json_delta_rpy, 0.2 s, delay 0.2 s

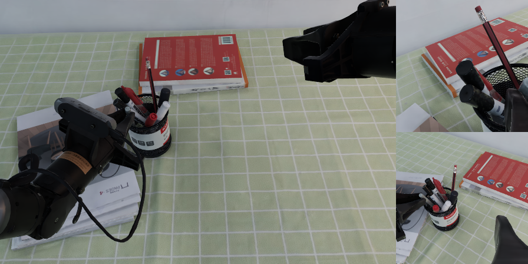R 328 -72 328, 68 55 -48, 59 -80 -9, 25. L 394 176 129, 91 -36 -21, -40 -89 -22, 10. Camera 21 32 558, 62 3 -78, 2 -100 -3

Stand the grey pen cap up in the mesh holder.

{"left": {"position": {"x": 0.1, "y": -0.5, "z": 0.1}, "rotation": {"roll": 0.2, "pitch": 0.1, "yaw": 0.1}, "grip": 0.24}}
